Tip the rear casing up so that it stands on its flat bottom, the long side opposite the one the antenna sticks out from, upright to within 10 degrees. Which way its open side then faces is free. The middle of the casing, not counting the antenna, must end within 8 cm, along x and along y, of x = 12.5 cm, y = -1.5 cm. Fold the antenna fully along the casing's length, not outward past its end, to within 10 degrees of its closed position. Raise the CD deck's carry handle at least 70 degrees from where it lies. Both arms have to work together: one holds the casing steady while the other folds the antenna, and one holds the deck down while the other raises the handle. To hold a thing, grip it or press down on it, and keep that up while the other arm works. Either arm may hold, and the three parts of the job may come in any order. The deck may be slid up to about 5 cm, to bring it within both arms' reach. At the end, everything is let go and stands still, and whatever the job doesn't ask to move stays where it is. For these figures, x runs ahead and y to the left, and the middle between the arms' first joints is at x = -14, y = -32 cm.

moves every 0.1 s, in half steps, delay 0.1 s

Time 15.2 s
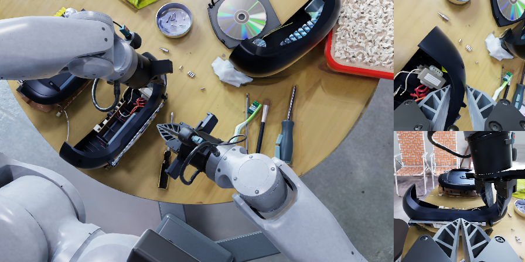C578 R478732299428547551558500582000e577702208 L478749324538593503592462506027e394645297

hold
hold
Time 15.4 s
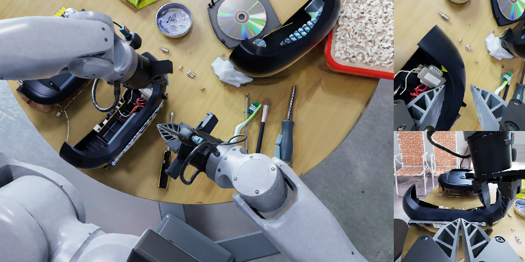C578 R478732299428547551558500582000e577701208 L478749323538593502592462506035e394645297

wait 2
L499494502
L494486502
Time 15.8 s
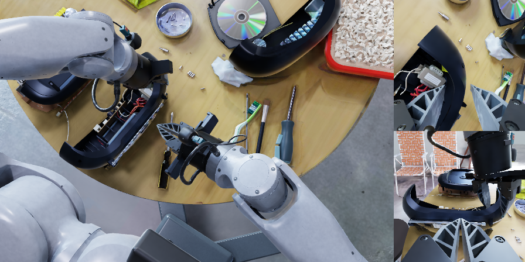C578 R478732299428547551558500582000e577701208 L478749324537593502593462506035e394645297

L484472502502500501505
L476460504504502501505
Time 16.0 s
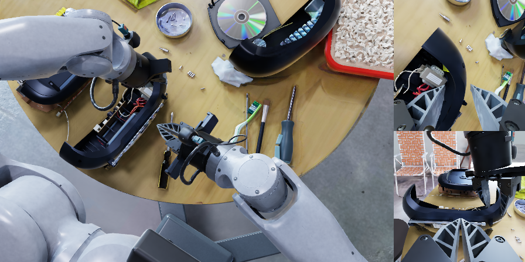C578 R478732299428547551558500582000e577701208 L477747324536593502593464505036e392647295

R495502503499500498500 L460460515513508501505
R487502506497500497500 L445464527519514503500
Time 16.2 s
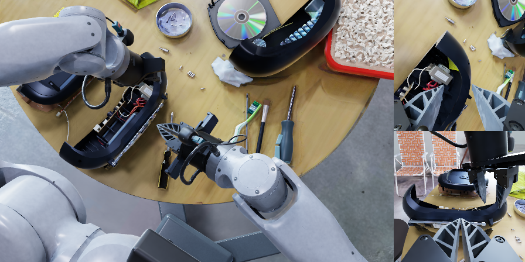C578 R478732300428547551558500582000e576702209 L473744324534594503594466502040e387653288

R470504512494500493500 L429472535524518506500
R459506517494502491500 L414478543530522511500
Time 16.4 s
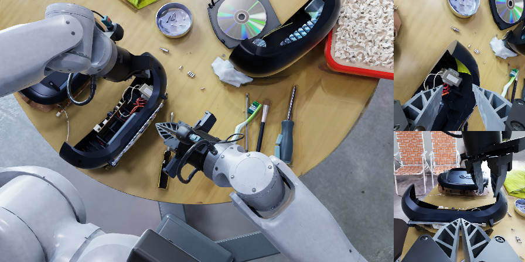C578 R477733300429549551558500581000e575702210 L466741327532594508595469492041e382663279

R447506520494500491500 L403486540530524513500
R442510522493500489500 L401486541533524514500
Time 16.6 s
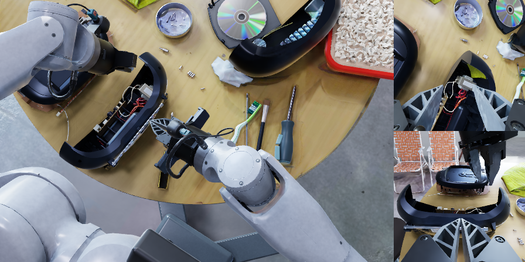C578 R473734302431552550559500581000e572704214 L457739331528595516595475479041e380670270

R443512526494500491500 L404492538526522512500
R443512526494500493500 L410496534521520509500e477448461
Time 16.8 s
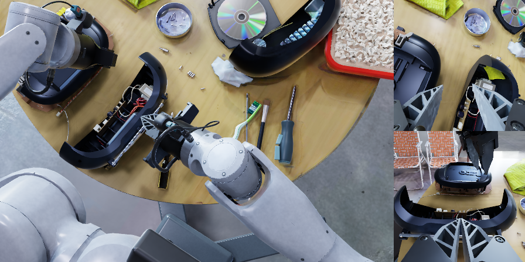C578 R469735304434556550560500580000e569705218 L449738335525594523594482470041e379674263

R450518530497502495500 L403506532511520511500
R448520530497502497500 L404514528503518512500
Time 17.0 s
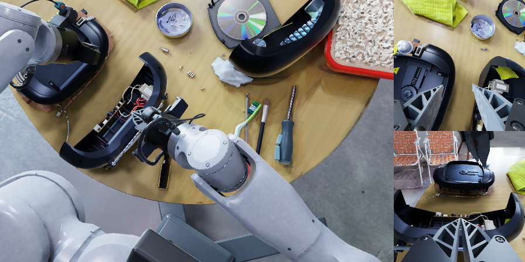C578 R463736308435559549561500580000e563706224 L439737339526592529590487459041e377669259

R450524530497502495500 L407516531499516511500
R450522530497502495500e456496545 L412516534498516509500
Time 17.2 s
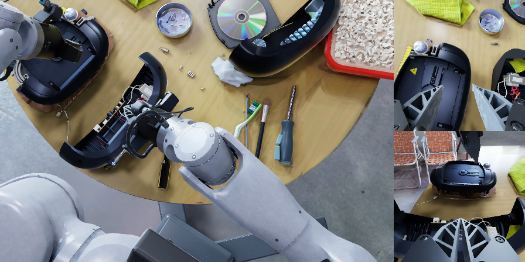C578 R460738310436559549561500579000e559707227 L432739341525593528588490454041e376665258

R450522530497502497500e456492545 L414516535498516509500
R452522531499502496500 L412516534498516509500
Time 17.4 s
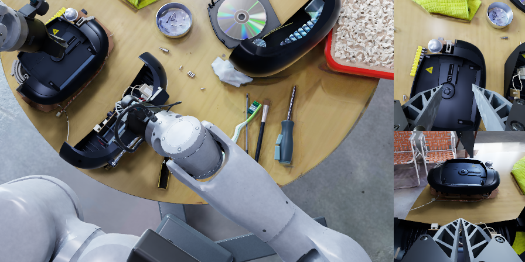C578 R455740313438561549562501578000e555707231 L423740345524594526585492449041e376661260

R452522531497504495500 L417514530498514509495
R450520530497504495500 L423514529496514507495e507498525
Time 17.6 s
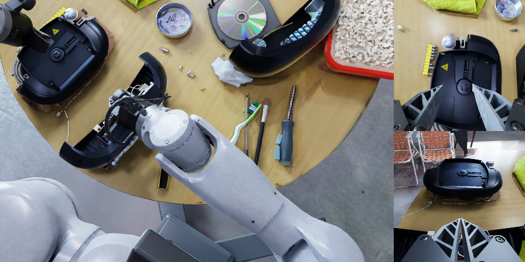C578 R451743316439562549563500577000e550706234 L415742348523594524582494443041e376658263

R451520527 L445510521497510505500e505512519
R455520524497502497500e455484535 L468506519501504502500
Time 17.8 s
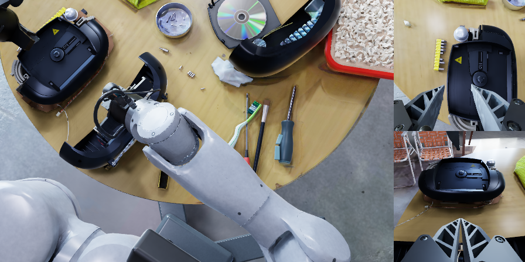C578 R446745321442564550565500576000e544706238 L406743351521596520578496438037e376657266

R469516516e470484529 L488502509
R478506512 L495500505
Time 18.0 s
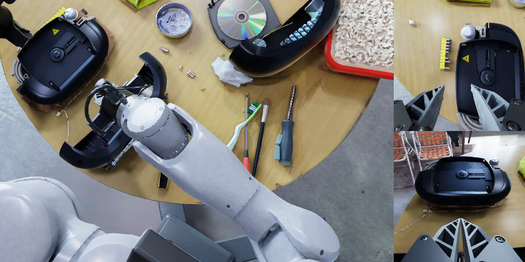C578 R442747323443565550566501575000e540705241 L403744352521596520578496437037e377658267

R489504507 Le501516496
R494502502 Le501516496
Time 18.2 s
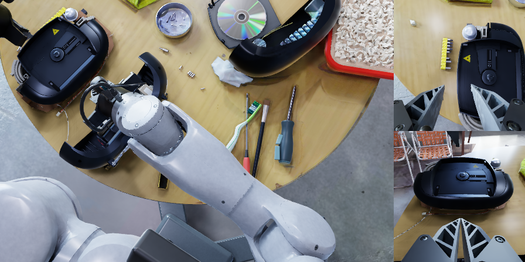C578 R441748324443565550566501575000e538704242 L403744352521596520577496437037e377658267

hold
hold
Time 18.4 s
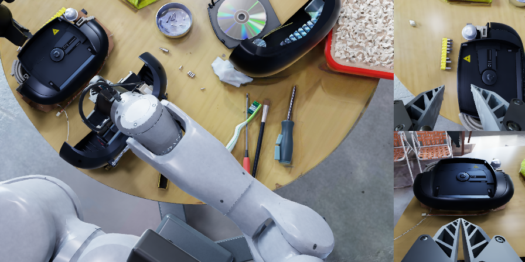C578 R440748324443565550566501575000e538704242 L403744353521596520577496437037e377659267

hold
hold
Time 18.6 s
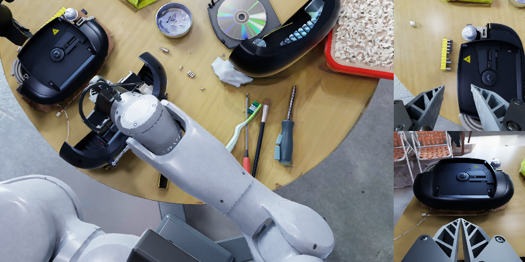C578 R440748324443565550566501575000e538704242 L403744353521596520577496437037e377659267

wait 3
R501502502 L503512503
L506522509
R501504502 L512534513500500500492
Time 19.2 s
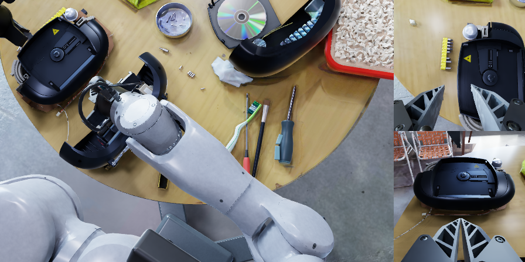C578 R440748324443565550566500575000e538704242 L403745353521596520578496437037e377660268

R500506500499500498500 L514538515500500500492
R502510501 L508536508501502502493
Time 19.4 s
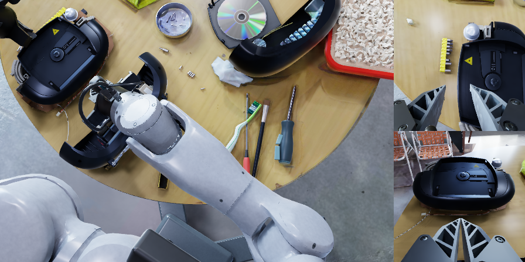C578 R440748324443566550566500575000e538704242 L404749354522595520578496438032e378660270

R501510502 L503528505
R501510502499500498500 L501518502
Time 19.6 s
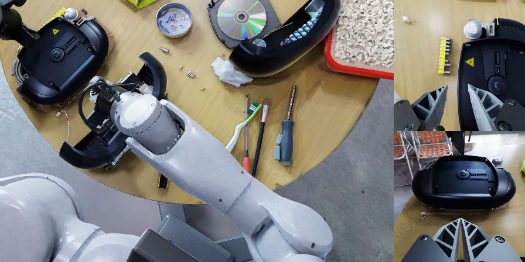C578 R440749324443566549566500575000e537704243 L405752355521596520578496437028e378660272

R501508502e501490510 L501512502
R501508502498500499500e503490510 L503506503500500500472
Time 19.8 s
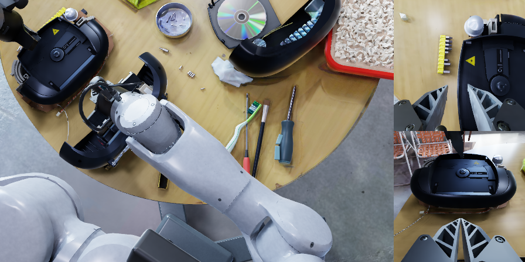C578 R440750324444566549566500575000e537703243 L405754354521596520578496437028e379660272

R503508505 L503502503500500500472
R503508503 L501498504500500500486
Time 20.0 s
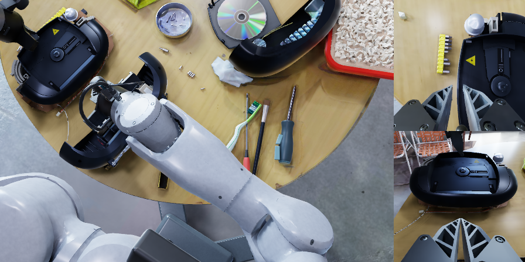C578 R440751325444567549566500575000e537702244 L405755354521596520578496437009e379660273

R502510499499502498500 L501498504
R501510502 L503498503
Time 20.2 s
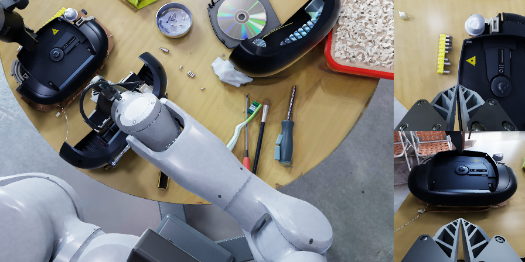C578 R441752325444567549566500575000e537702244 L404755355521596520578496438003e379660273

R498510501 L505498503
R500510500 L506498500
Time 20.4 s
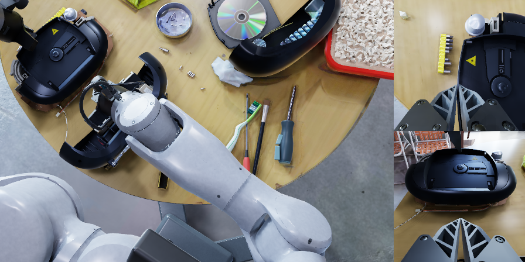C578 R441753325445568549566500575000e537702244 L404755355521596520578496438003e379659273

R500510500498500499500 L510498499
R500510500e500492508 L515498496
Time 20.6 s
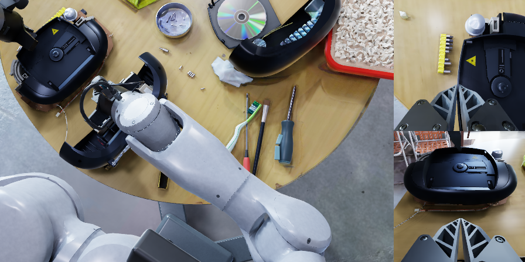C578 R441754325445568549566500575000e536702244 L404755355521596520578496438003e379660273

R500508500 L521498492
R503506503 L519498493
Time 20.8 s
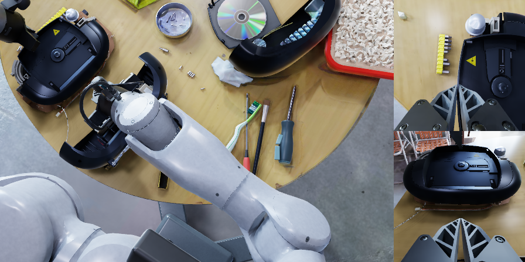C578 R441755325445569548566500575000e536702245 L406755354520596520578496438003e379660273

R502504501 L515498494
L510498499
